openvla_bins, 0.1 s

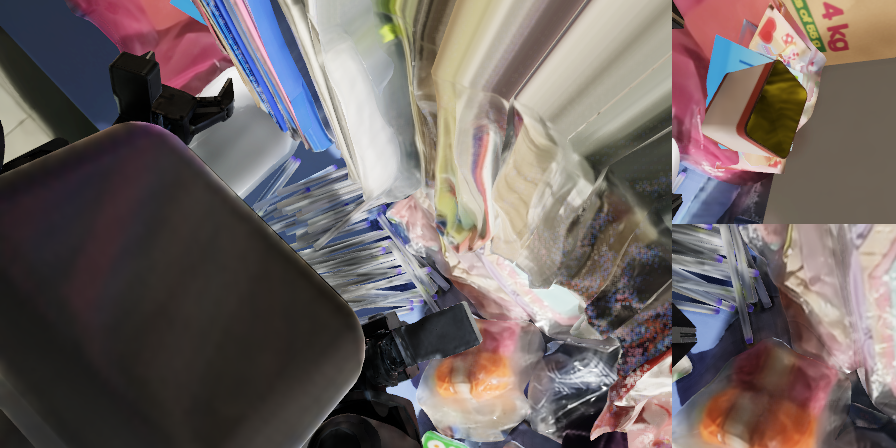R 93 152 819, 38 0 93, 36 92 -15, 0. L -193 -220 842, 30 -78 54, 94 33 -4, 107. Camera 929, 0 -17 -98

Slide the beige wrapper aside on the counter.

126 128 131 127 126 134 0 126 126 128 129 128 124 255
